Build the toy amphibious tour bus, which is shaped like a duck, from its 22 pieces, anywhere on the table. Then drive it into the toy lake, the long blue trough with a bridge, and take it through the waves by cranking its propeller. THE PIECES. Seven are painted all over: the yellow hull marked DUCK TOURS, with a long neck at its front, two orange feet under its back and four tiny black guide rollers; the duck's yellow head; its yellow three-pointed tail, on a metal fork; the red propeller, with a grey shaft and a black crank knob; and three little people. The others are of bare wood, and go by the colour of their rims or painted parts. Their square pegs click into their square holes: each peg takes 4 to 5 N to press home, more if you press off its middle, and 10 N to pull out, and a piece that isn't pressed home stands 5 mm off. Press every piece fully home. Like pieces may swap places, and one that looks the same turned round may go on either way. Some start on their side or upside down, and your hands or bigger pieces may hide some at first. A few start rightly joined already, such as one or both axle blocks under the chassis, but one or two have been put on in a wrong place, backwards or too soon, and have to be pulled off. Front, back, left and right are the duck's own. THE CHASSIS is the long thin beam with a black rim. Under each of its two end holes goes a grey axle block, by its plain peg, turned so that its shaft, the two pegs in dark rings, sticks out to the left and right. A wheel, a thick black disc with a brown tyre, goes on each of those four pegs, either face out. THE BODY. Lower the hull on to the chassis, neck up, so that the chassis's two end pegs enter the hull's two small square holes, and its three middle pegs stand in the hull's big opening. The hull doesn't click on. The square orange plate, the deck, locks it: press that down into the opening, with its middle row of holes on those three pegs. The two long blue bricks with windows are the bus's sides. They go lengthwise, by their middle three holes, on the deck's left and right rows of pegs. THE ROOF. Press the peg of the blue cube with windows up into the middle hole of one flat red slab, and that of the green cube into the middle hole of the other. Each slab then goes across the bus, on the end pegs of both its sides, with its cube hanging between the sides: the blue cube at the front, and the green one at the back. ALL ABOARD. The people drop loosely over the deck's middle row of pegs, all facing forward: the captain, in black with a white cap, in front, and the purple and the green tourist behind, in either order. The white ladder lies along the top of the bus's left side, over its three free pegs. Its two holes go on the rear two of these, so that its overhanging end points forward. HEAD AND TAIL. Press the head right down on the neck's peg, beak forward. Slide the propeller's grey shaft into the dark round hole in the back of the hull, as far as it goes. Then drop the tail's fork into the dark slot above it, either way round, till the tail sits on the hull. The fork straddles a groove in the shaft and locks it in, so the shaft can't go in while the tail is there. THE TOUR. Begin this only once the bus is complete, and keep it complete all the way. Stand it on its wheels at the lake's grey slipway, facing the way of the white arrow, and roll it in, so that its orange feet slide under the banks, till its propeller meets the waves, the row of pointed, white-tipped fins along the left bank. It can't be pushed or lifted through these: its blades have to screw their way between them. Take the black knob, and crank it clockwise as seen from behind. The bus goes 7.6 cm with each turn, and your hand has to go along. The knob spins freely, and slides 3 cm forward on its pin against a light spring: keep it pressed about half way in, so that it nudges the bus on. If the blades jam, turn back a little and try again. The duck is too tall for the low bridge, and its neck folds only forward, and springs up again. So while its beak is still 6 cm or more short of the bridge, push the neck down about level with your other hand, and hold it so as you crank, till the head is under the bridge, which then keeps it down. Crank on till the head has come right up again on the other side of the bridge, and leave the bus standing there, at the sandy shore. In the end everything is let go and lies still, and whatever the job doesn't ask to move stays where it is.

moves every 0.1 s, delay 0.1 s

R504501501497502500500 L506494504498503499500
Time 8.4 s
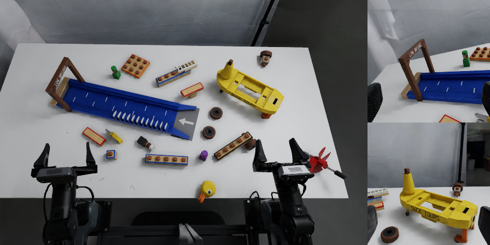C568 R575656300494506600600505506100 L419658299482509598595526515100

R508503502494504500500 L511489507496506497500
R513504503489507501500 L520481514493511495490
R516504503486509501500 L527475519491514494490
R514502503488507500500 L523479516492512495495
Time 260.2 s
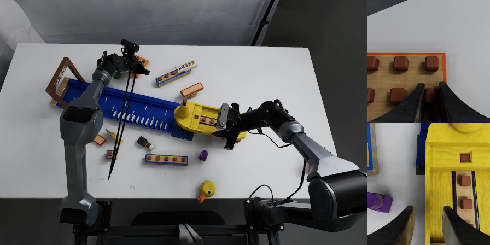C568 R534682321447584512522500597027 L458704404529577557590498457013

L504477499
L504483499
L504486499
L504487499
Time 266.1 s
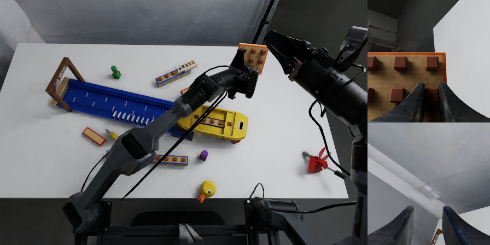C568 R547582329438503578549580535027 L561655364572539558499584446013

R521508539489507514500 L502505502
R519506534490507513500 L501505502
R520513534489506513500 L501505502
R521518535488506512500 L502505502
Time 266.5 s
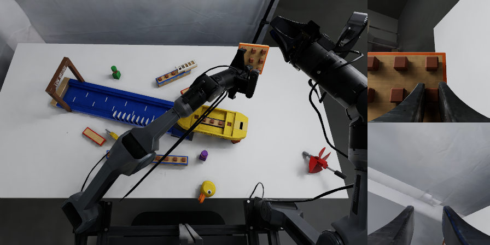C568 R552585340443505582538590521027 L561655364572539558499584446013

R519519532489505511500 L502505502
R518524531488505511500 L501505502
R517527530487504511500 L501505502
R517527527487504510500 L501505502
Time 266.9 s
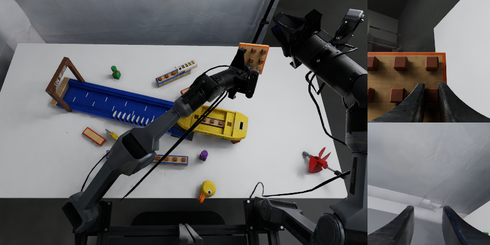C568 R557592349446510583528596506027 L561655364572538558499584446013

R516532525486504510500 L501505502
R514536523485503510500 L501505502
R513536520486502509500 L501505502
R512542518485501508500 L501505502
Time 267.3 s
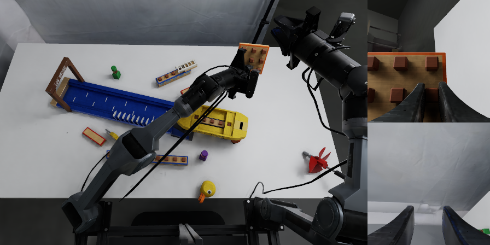C568 R561601356448517584518598491027 L561655364572538558499584446013

R512546516484501508500 L501505502
R510544514484501508500 L501504502
R509545511483501509500 L501504502
R509546509483501509500 L501504502
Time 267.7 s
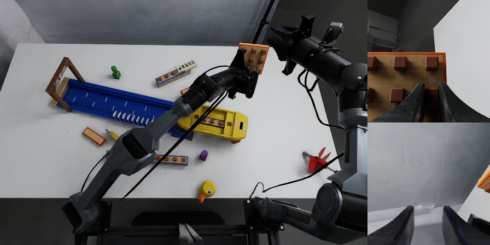C568 R565613361447526581510596475027 L561655364572539558498584446013

R508545507484500508500 L501503502
R506541504486500506500 L501503501
R505535502488500505500 L501503501
R504530501490500504500 L501503501
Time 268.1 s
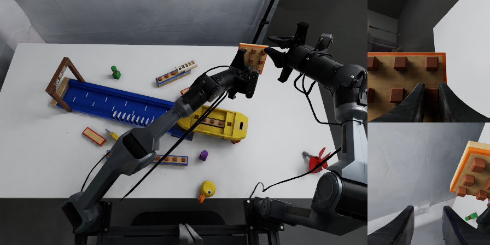C568 R566625362445534576502592461027 L561656364572539558498584446013

R504525501491500504500 L501503502
R503523501492500503500 L501502501
R503518501494500502500 L501502501
R502517500495500502500 L501503501
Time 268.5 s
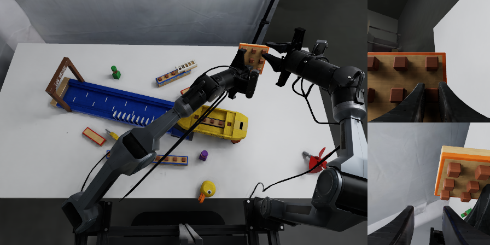C568 R567630362444538574499589454027 L561655364572539558498584446013

R502516500495500502500 L501503501
R502517500495500502500 L501503501
R502517500494500502500 L501503501
R502516500495500502500 L500503501
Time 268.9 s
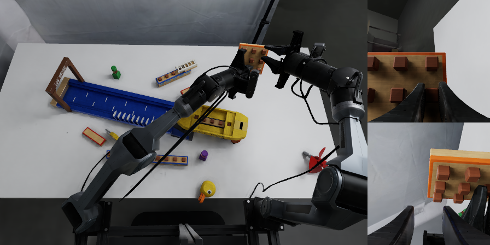C568 R567633362444539573498587451027 L561655364572539558498584446013

R502513500496500502500 L501503501
R502510500497500501500 L501503501
R502508501 L501502501
R501508501 L501502501
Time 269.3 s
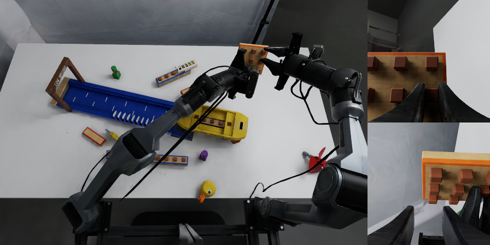C568 R568635362443541572497586449027 L561656364572539558498584446013

R501508501 L501502501
R501507501 L501502501
R502507501 L501502501
R501507501 L500502501
R501507501 L500502501
R501507501
R502507501
R501507501
R501506500
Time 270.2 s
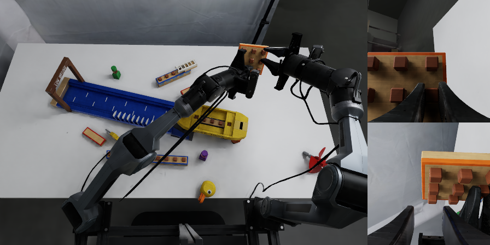C568 R568635362443541571497586449027 L561656364572539558498584446013

R501505500
R501505500
R501505500
R501505500
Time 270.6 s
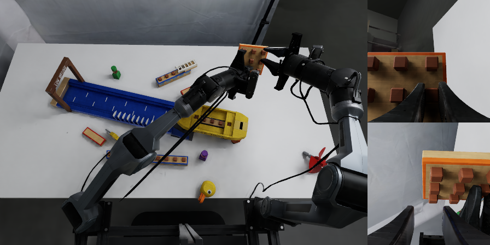C568 R568635362443541571497586449027 L562656364572539558498584446013

R501505500
R501504500
R500502500
hold
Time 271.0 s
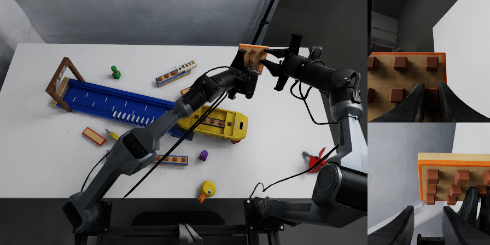C568 R568636362443541571496585448027 L562656364572539558498584446013

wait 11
R498503503
R495505507501501500500
R492509512
R490510516
R493507515502503500500
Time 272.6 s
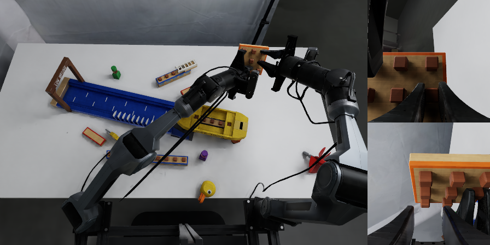C568 R566640363442542570497584446027 L562656364572539558498584446013

R495505514502503500500
R495503513502502500500
R495503512
R496500510
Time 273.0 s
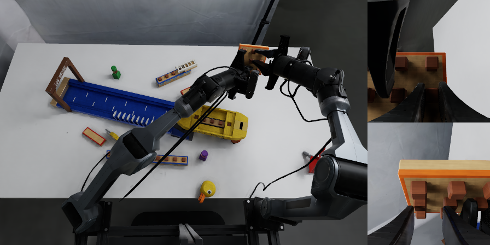C568 R563643367443543570496584446027 L562656364572539558498584446013

R497498510503502500500
R497497511503502500500
R497498511502502500500 L502498498
R498498510 L503498497
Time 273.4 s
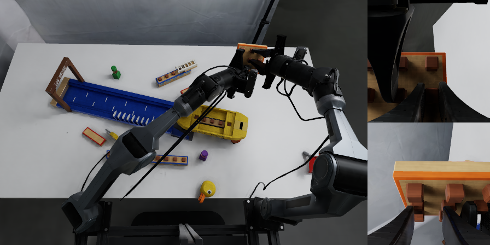C568 R562644368443542570496584447027 L560657366571539559499584446013

R498499510 L504499495
R499498508 L505498494
R500497507 L506498493
R501497506 L506497493
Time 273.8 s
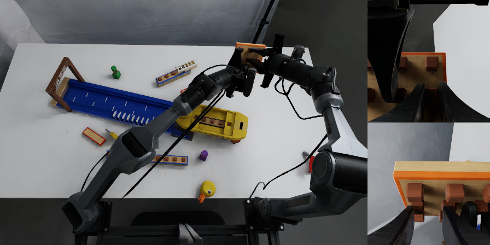C568 R561645369443542570496584447027 L560657366571539559499584445013

R501497506 L506497492
R501497506 L506497492
R501497506 L507497492
R501497506502502500472 L507496492
R501496506502502500472 L507496492
R500497504502501500486 L507496492
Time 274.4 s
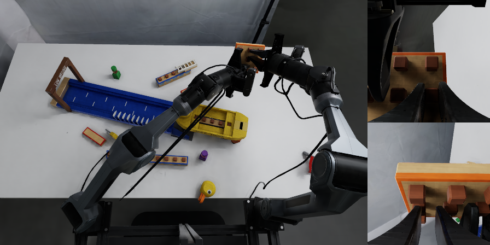C568 R561644370444542571495585447007 L559658367570540559499584445014

L507495492
L507495492
L507495492
L507495492
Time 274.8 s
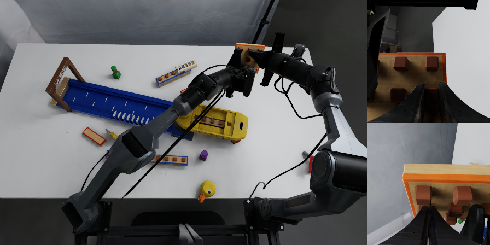C568 R561644371444541572495585448000 L559658367570540559499584445014

L507495492
L507495492502502499514
L507495492502502499512
L507496492501502499509
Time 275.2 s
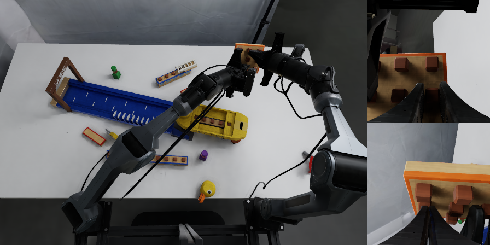C568 R561644371444541572496585448000 L560657366571539559499584446020

R501498499 L502500497
R502498498 L498504501
R502498498 L497505503
R502498499 L497505503
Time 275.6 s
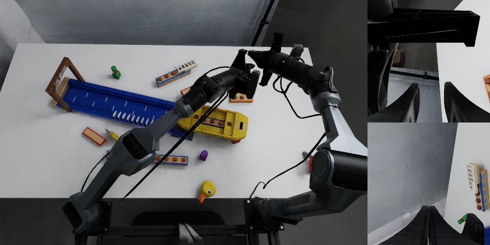C568 R561645371444541572496585448000 L562655364573537558499585447025

R502498499 L497505503
R502498498 L497505503
R502498499 L497505503
R502498499 L497505503
R502498498 L497505503
R502498498 L497505502
R502498499 L498504502
R502498499 L498505501
R501498498 L498504501
R502497498 L498504501
R502498499 L498504502
R502498499 L498504502
R502498498 L498504501
R502498499 L498504501
R502498499 L498504502
R502498498 L498504502
R502498498 L498503501
R502498499 L499503501
R502498499 L499503502
R502498498 L498503502
R502498498 L498504502
R501498499 L498507502
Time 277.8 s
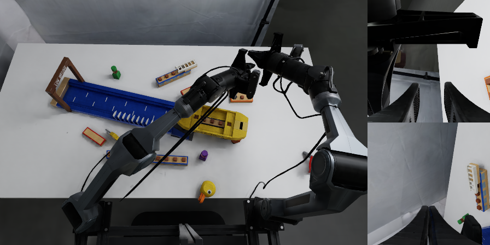C568 R561645371444541572496585448000 L562654364573536558499585447025

R502498499 L498507501
R502498499 L498507501
R502498498 L498507502
R502498498 L498505502
R502498499 L498504502
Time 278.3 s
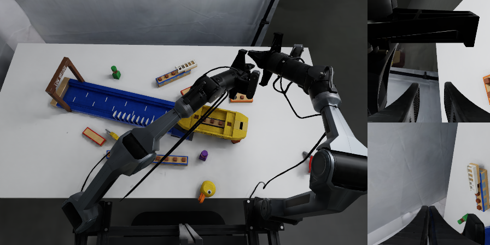C568 R561645371444541572496585448000 L562655364573537558499585447025

R502498499500500500525 L499504501
R502498498500500500525 L499504501
R502498498500500500517 L498504502
R501498499 L498504502
R502498499 L498504502
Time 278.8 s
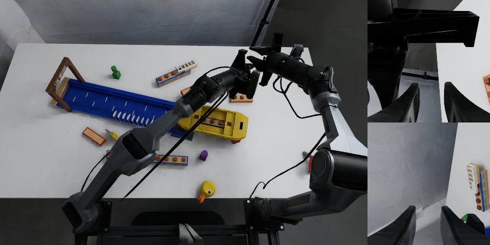C568 R561645371444541572496585448024 L562655364573537558499585447025

R502498498 L498504502
R502498498 L498504502
R505496495 L498504502
R508494491 L498504502
R511491486 L499504501
R513489482 L499504501
R510490482 L498504501
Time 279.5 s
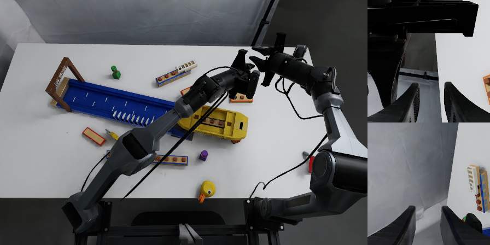C568 R563644370445541573495586449024 L562655364573537558499585447025

R508492482 L498504502
R506493484 L498504502
R506493485 L498504502
R505494486 L498504502
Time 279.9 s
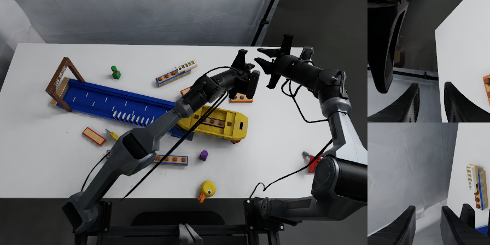C568 R566641367445540573495586449024 L562655364573537558499585447025

R504495487 L498504502
R504495487 L499504501
R504495487 L499504501
R504495488 L499503501
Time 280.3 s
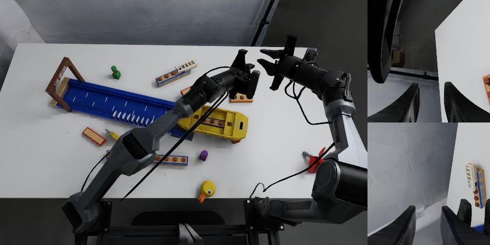C568 R567640365445540573495586449024 L562655364573537558499585447025

R502496490 L499504501
R501497492 L499503501
R500498493 L499503501
R500498493 L499503501
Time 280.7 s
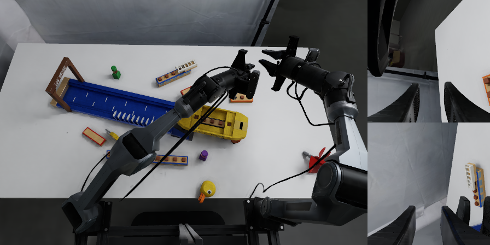C568 R568639364445540573495586449024 L562655364573537558499585447025

R500498493 L499503501
R500498493 L499503501
R500498493 L499503501
R500499495 L499503501
R500500497 L499503501
L499503501
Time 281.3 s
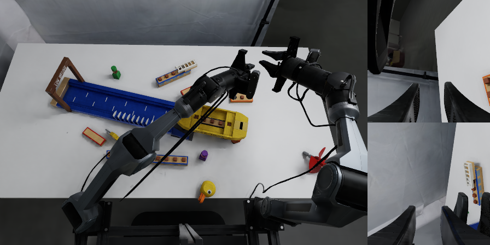C568 R568639362444541572495586448024 L562655364573537558499585447025

L499503501
L500503500
L500503500
L500502500
L500502500
L500502500
L500502500
L500502500
L500502500
L500502500
L500502500
L500502500
L500502500
L500502500
L500502500
R498506500499499496500 L491496498499499502500
R497513501498497493500 L482489496498498503500
R496520502497495489500 L472482491496498504500
R495525504497493487500 L466476488496498505500
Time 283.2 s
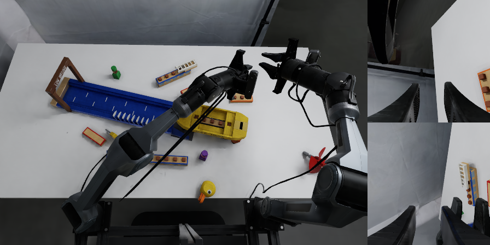C568 R568641361445544571500585447024 L559655363571541557498583444025

R495525505497493487500 L466476487497498504500
R497526506498493486500 L466480484497498504500
R497525506498492485500 L465485482496498505500
R497526506498492484500 L463487480496498505500
